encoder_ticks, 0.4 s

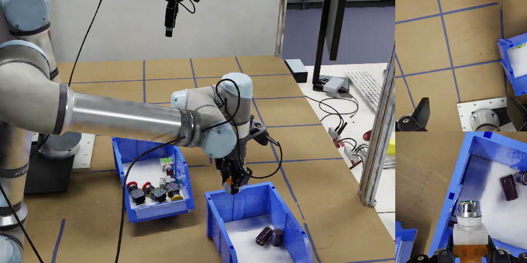R joints 102 -74 92 -108 -90 -17, 555 -119 188, -1 2 -100, 48 -88 -2, 37. L joints -70 -84 -79 -113 94 30, 423 408 435, -11 4 -99, -15 -99 -2, 88. Camera 374 -1120 990, 8 85 -53, 100 -9 0
3204,1212,3089,815,1027,1860,37,1257,1093,1152,768,3119,2384,88

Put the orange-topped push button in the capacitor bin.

3075,1232,3058,825,1028,1693,0,1257,1093,1152,768,3119,2384,88
